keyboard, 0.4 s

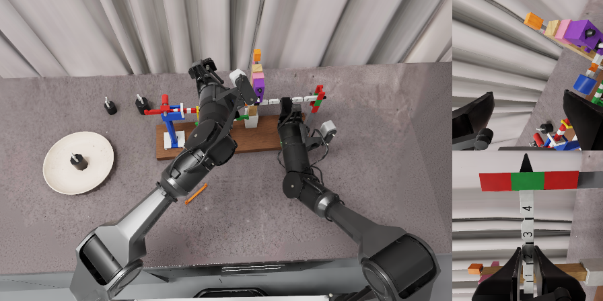R 151 670 470, -6 1 100, -1 100 -1, 14. L -28 562 452, -1 41 91, 39 84 -37, 89. Camera 852, 0 89 45, 100 0 0

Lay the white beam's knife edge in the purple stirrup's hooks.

R> x14
